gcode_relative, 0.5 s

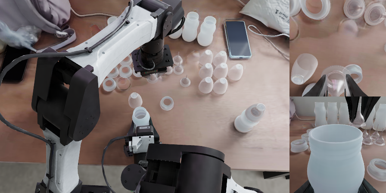R 213 46 49, 99 12 -8, 12 -99 2, 45. L 346 21 96, 0 1 -100, 24 -97 -1, 22. Camera -5 -1 704, 42 6 -91, 5 -100 -4

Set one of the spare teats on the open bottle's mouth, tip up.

T1 G91 G1 X0.0 Y0.0 Z0.0 A0.0 B0.0 C0.0 S37.4
T2 G91 G1 X-94.9 Y26.3 Z50.0 A-0.3 B0.1 C-0.1 S17.6
